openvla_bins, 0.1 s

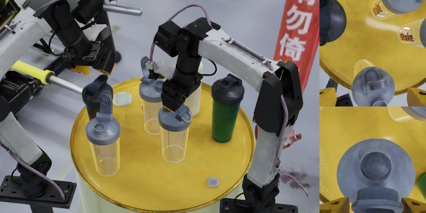R 46 -12 1208, -16 64 75, 55 -57 61, 42. L -164 -94 1165, 33 53 78, 90 7 -43, 59. Camera 1043, 0 -73 -69

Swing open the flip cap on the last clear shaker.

128 128 128 128 128 128 70 128 128 128 128 128 128 162
